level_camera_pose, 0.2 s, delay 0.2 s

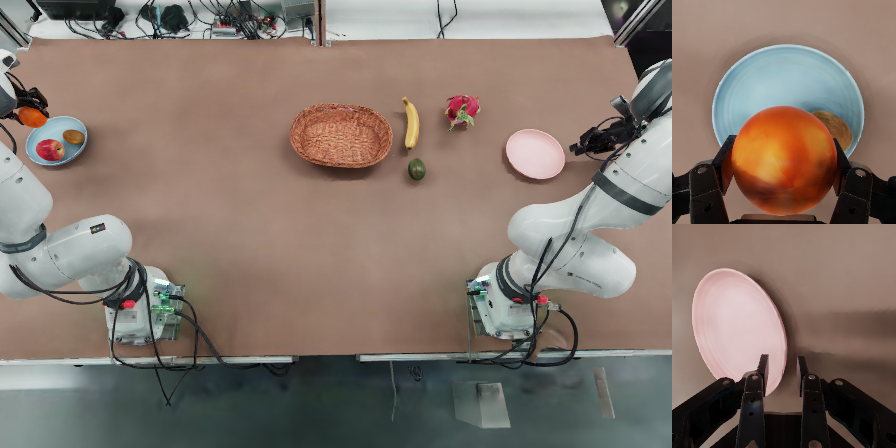R 815 1036 686, -53 85 4, 84 53 -8, 28. L -950 978 752, -3 100 -1, 90 3 43, 67. Camera 1101, 1 93 37, 100 -1 0
R704759421447585504584553492028 L262744438497600499590503543067

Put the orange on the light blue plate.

L257749441501600500590499544027
